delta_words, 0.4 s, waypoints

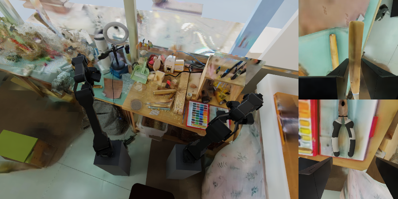R 462 868 356, -1 100 0, 100 1 -8, 69. L -394 931 661, 1 100 3, -7 3 -100, 16. Camera 1039, 0 86 51, 100 0 0

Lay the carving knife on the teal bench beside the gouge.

R right 0 tipaway 0 open 1 L left 26 down 4 near 6 tipaway 0 close 16
